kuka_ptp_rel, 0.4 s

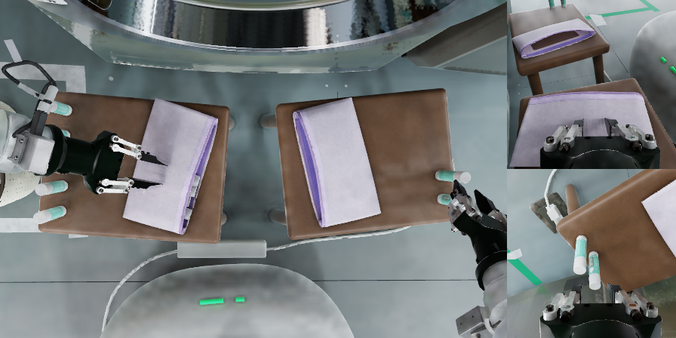R joints 15 5 -74 129 -60 0 -62, 398 -383 344, 50 -23 -84, 42 91 0, 36. L joints 0 -39 53 -78 -30 -6 66, 424 113 287, -20 -68 -71, -96 29 0, 30. Camera 452 -2 956, -3 -6 -100, 0 -100 6

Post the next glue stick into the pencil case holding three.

R: PTP_REL {A1 -0.97, A2 1.66, A3 -0.67, A4 -2.52, A5 -0.69, A6 -0.88, A7 1.46}
R: GRIP(35.8)
L: GRIP(29.9)
